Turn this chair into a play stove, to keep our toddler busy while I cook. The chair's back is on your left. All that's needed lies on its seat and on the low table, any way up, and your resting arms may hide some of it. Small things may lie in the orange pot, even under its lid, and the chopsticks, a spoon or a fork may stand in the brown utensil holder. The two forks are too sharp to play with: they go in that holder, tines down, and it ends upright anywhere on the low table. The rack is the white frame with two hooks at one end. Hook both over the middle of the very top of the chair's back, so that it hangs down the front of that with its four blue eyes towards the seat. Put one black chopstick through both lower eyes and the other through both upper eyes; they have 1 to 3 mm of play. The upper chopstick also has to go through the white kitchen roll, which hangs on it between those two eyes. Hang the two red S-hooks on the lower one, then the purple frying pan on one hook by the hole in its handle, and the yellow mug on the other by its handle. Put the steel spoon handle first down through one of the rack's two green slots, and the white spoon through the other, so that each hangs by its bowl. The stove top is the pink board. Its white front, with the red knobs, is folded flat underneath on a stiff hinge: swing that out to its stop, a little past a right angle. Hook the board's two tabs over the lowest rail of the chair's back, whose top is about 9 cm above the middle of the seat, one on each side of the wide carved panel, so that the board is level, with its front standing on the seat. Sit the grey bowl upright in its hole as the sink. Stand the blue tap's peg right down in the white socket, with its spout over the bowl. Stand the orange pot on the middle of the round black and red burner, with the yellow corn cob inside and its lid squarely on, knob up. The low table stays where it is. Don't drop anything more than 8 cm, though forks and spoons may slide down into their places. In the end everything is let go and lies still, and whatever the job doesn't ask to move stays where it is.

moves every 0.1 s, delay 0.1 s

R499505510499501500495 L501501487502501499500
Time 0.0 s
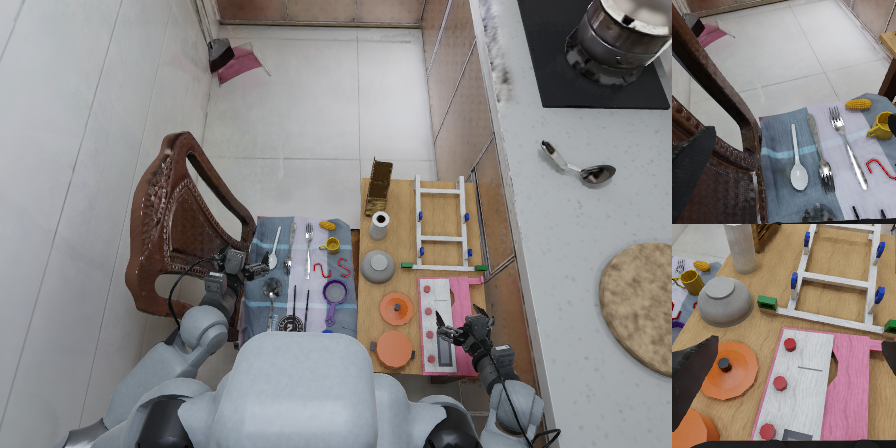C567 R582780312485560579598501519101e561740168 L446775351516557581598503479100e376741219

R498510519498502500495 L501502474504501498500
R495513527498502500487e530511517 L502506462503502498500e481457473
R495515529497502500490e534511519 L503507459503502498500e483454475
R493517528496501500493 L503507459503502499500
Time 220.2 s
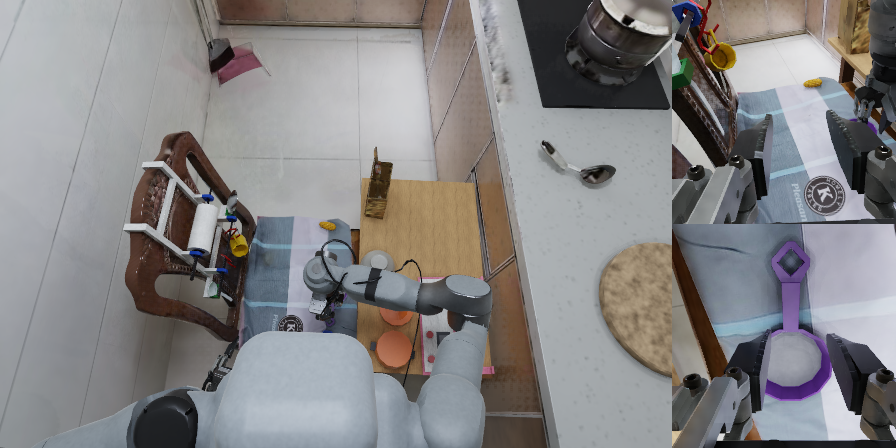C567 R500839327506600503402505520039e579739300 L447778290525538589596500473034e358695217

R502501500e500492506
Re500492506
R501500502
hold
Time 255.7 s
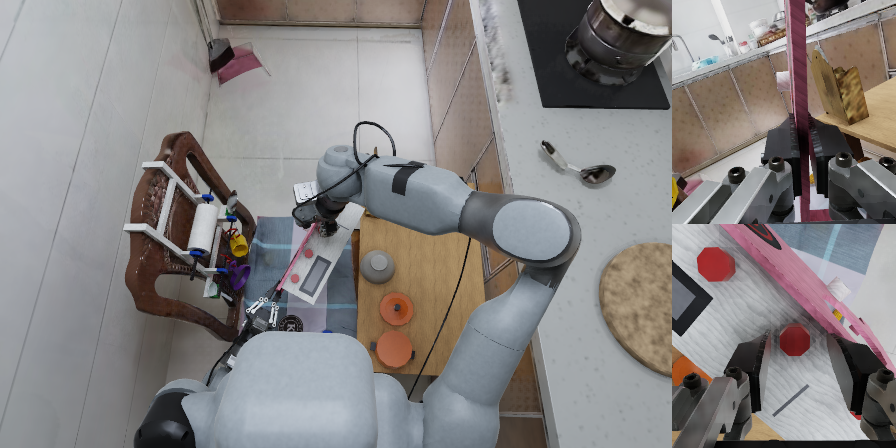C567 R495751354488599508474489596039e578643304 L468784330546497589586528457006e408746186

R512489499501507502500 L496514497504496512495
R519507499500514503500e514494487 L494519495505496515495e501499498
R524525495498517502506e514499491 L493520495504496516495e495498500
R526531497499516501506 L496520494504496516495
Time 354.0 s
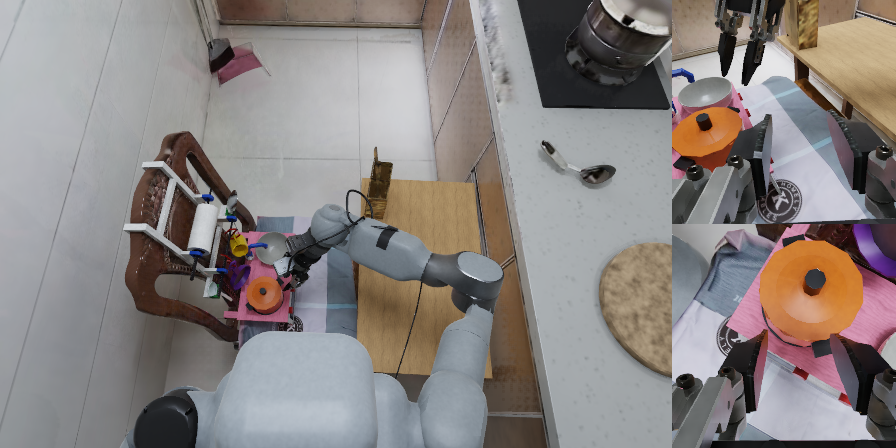C567 R467804333455587480456498590044e581726308 L466790289541535585590500457035e391705174

R524495498500500500510
R527495497500500500510
R529496499500500500507
R521496498
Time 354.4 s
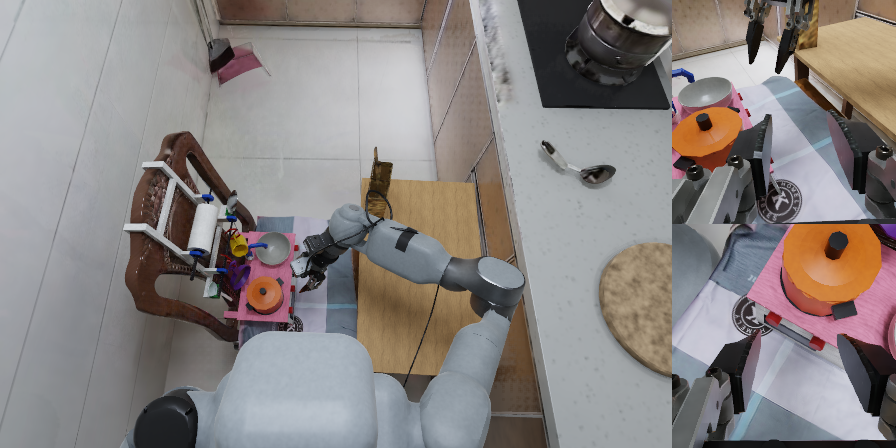C567 R477802333455587480456498590053e590724304 L466790289541535585590500457035e391705174

R515497499
R513497499500500500506
R511497499500500500506
R511498499
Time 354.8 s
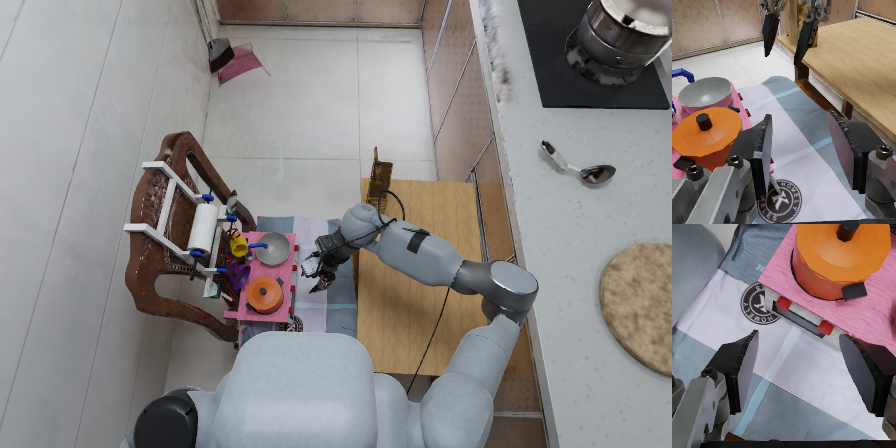C567 R484801333455587480456498590057e594722301 L466790289541535585590500457035e391705174

R508498499
R507498499
R506498500
R506499500
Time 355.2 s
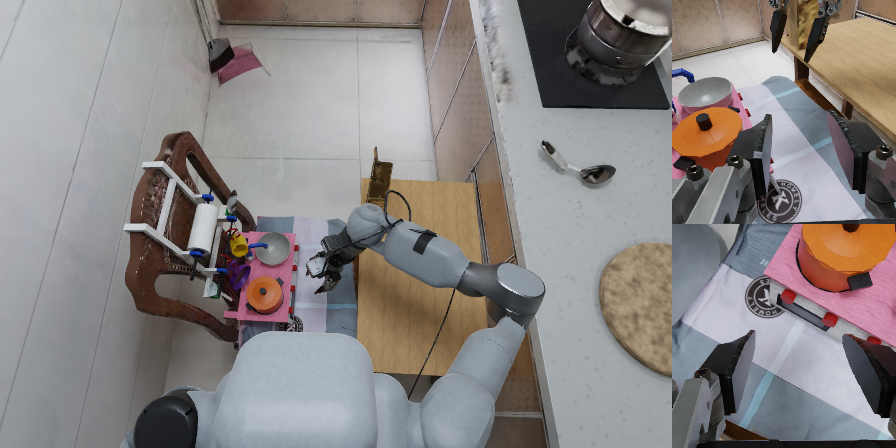C567 R487801332455587480456498590059e597721300 L466790289541535585590500457035e391705174

R506499500
R505499499
R503499500
hold
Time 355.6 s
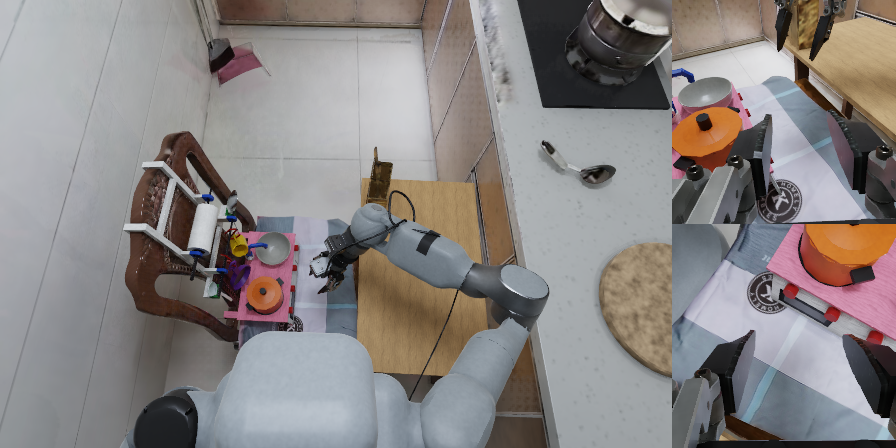C567 R489801332455587480456498590059e598721299 L466790289541535585590500457035e391705174

hold
hold
hold
hold
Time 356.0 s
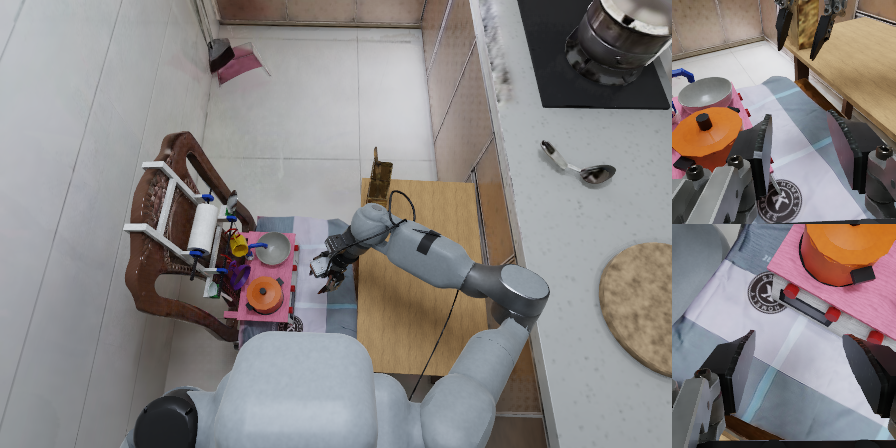C567 R489801332455587480456498590059e598721299 L466790289541535585590500457035e391705174

hold
hold
hold
hold
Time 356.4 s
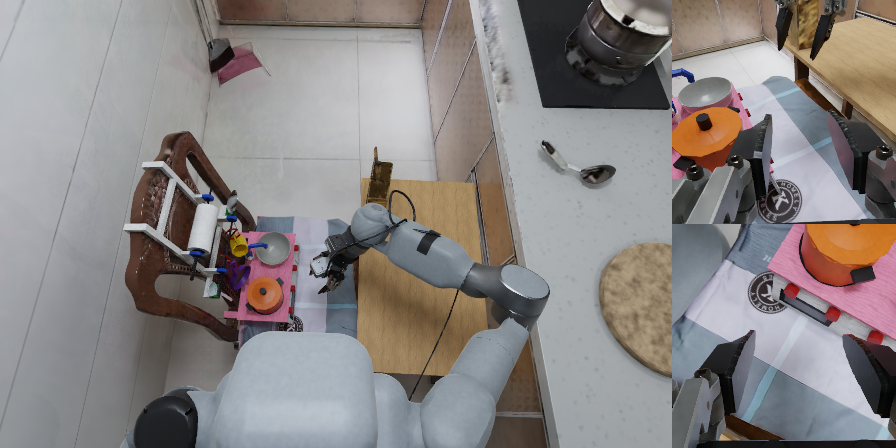C567 R489800332455587480456498590059e598721299 L466790289541535585590500457035e391705174

hold
hold
hold
hold
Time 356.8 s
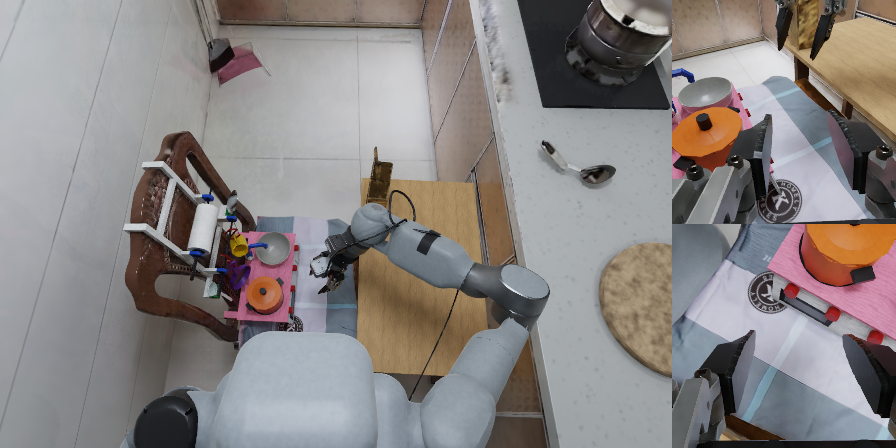C567 R489800332455587480456498590059e598721299 L466790289541535585590500457035e391705174

done
